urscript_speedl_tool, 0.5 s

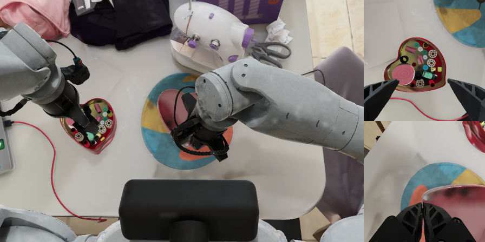R -14 822 290, -28 96 -2, -47 -12 87, 2. L -261 796 336, 11 99 1, 73 -8 -68, 78. Camera 886, -5 92 38, 100 5 0

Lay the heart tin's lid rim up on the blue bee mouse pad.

speedl(in_tool([-0.004, 0.000, 0.046, 0.24, -0.45, -0.05]), a=5) # right
rq_move(255) # right
speedl(in_tool([-0.024, -0.016, 0.013, 0.15, -0.13, 0.00]), a=5) # left
rq_move(0) # left
